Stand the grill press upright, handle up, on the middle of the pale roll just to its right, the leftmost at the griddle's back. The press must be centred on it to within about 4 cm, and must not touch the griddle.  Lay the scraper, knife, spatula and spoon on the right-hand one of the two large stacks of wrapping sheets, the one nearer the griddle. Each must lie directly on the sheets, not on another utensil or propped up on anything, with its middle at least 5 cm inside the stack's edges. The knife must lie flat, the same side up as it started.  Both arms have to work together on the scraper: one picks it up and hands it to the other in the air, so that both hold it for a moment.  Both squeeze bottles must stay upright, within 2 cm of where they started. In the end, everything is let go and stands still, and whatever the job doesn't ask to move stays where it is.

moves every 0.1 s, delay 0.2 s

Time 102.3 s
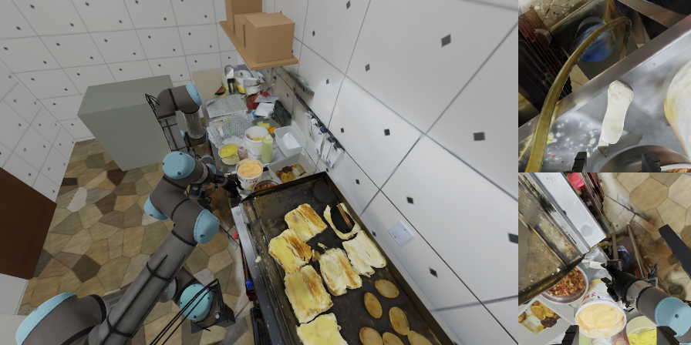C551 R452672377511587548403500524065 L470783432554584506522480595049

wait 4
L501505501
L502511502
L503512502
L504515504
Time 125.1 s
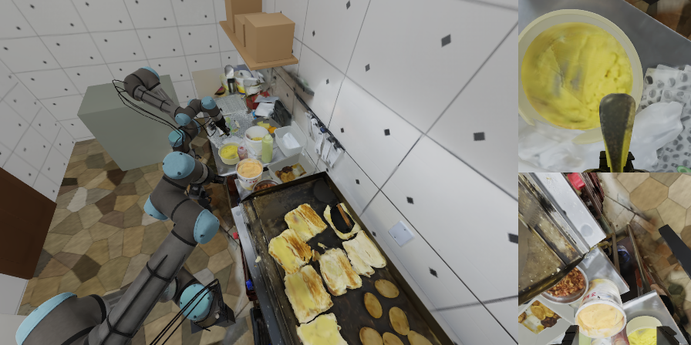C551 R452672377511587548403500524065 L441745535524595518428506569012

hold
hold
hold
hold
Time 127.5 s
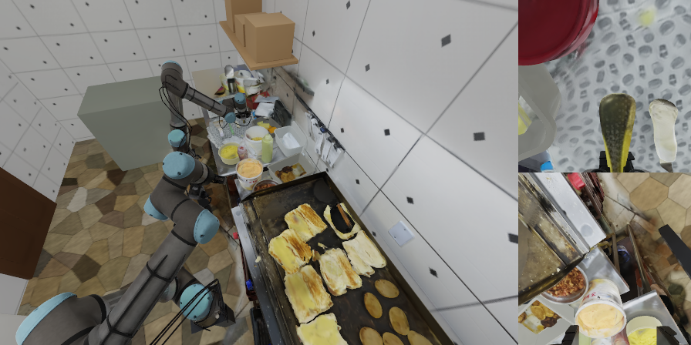C551 R452672377511587548403500524065 L466766611500589545401507486012

L489519532501492500490
L494510517501496500490
L496506509
L498503505
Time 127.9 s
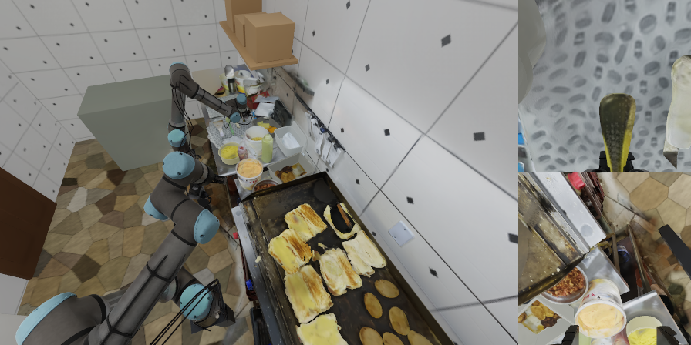C551 R452672377511587548403500524065 L462774626494588547404508474012

L498502503
L499501502
hold
hold
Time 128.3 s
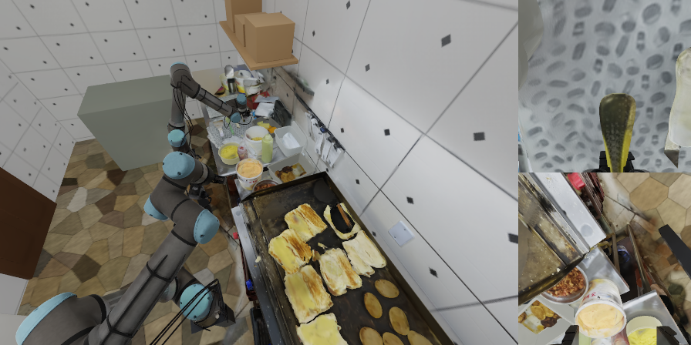C551 R452672377511587548403500524065 L462775627494588547404508473012

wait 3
L500506499
L500512499
L500514499
L499518499
L499521499
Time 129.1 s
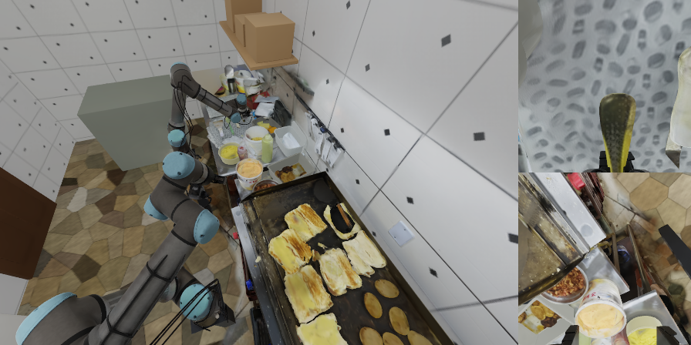C551 R452672377511587548403500524065 L462776628494588547404508473012

L499519499
L499517499
L499515499
L500512499499500500526
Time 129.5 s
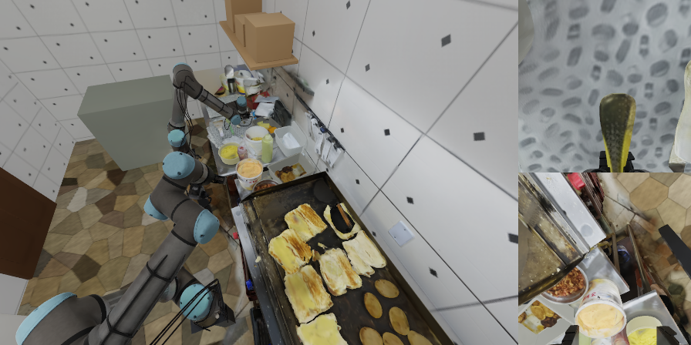C551 R452672377511587548403500524065 L462780628494588547404508473012

L500509499499500500526
L500506499499500500526
L499504499500500500526
L499503499500500500521
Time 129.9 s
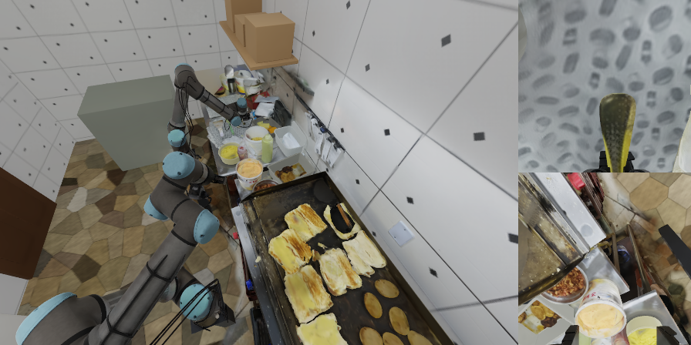C551 R452672377511587548403500524065 L462783628494588547404508473014

L499502499
L497488498
L495473496
L487457490
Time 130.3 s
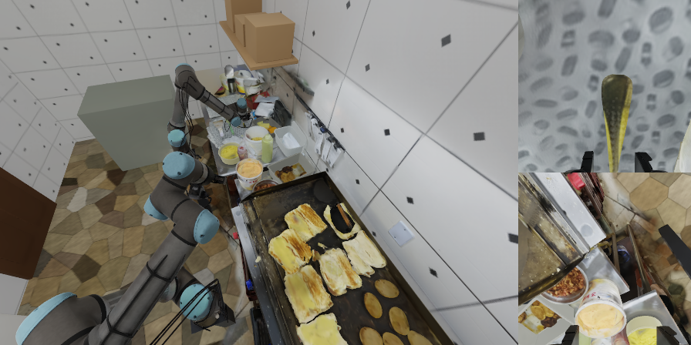C551 R452672377511587548403500524065 L462784627494588547404508473038

L481445485
L472439478
L465436473
L460435469
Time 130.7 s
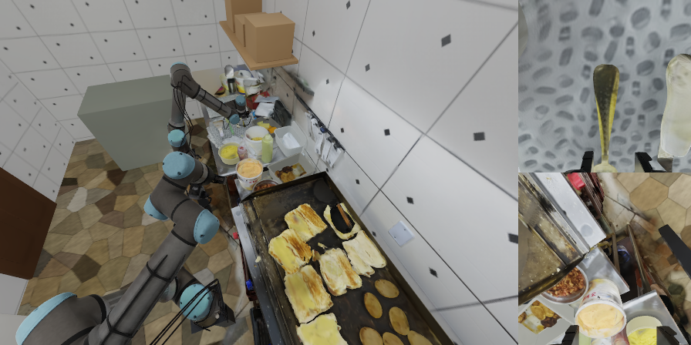C551 R452672377511587548403500524065 L459776626494588547404508473038

L457434467
L458437468
L459440469
L466451474
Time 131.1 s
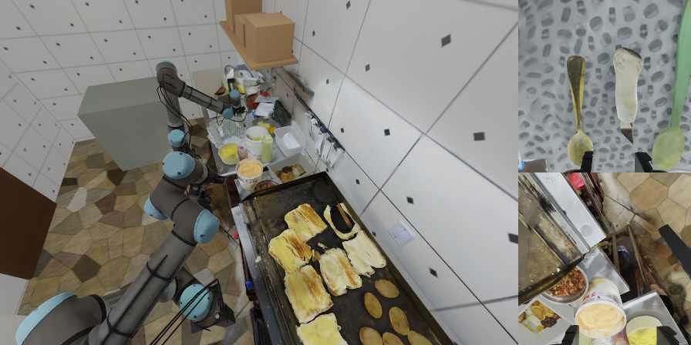C551 R452672377511587548403500524065 L450761619494588547404508473038

L473461479
L482474486
L489484492
L494491496
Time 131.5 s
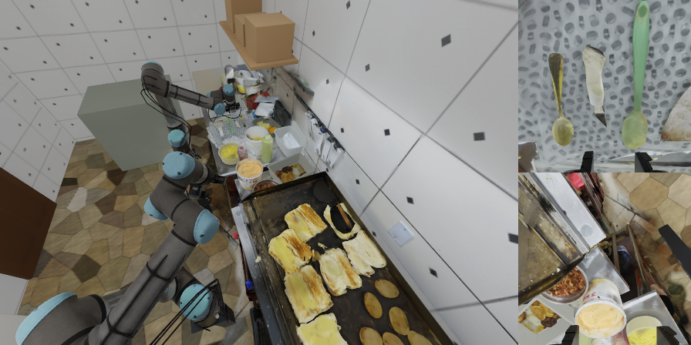C551 R452672377511587548403500524065 L441748612494588547404508473038

L497495498
L499497499
L499497499
L500498499
